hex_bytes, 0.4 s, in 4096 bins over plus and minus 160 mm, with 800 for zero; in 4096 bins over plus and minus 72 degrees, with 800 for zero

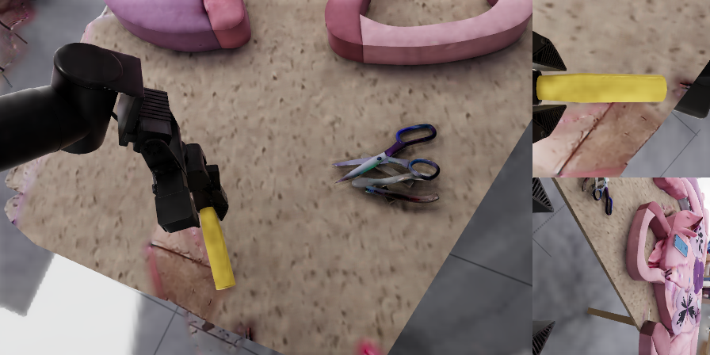R 456 542 85, -24 59 77, 96 0 29, 103. L -268 762 231, 0 97 -24, -96 -6 -26, 37. Camera 858, -20 92 35, 98 21 0

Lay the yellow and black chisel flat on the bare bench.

80080080080080080000076192EA7D7DB864A12FFF
